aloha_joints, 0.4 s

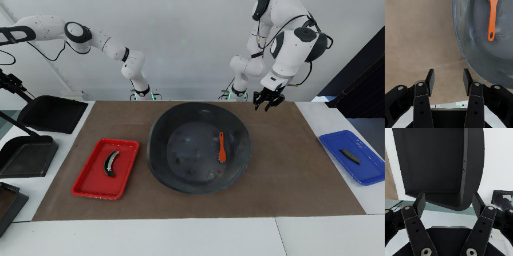R joints 78 -51 -114 -56 -38 78 -49, 276 -1037 218, 2 19 -98, 0 -98 -19, 74. L joints -37 -16 21 -117 6 103 -4, 480 345 281, 0 1 -100, -18 -98 -1, 48. Camera 977 -40 803, -58 4 -81, 3 100 3
[-0.645, -0.287, 0.373, -2.044, 0.112, 1.799, -0.071, 0.55, 1.361, -0.889, -1.995, -0.985, -0.668, 1.356, -0.861, 0.84]

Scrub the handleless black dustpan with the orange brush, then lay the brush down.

[-0.645, -0.287, 0.373, -2.044, 0.113, 1.799, -0.071, 0.54, 1.364, -0.876, -2.007, -0.990, -0.659, 1.343, -0.852, 0.84]
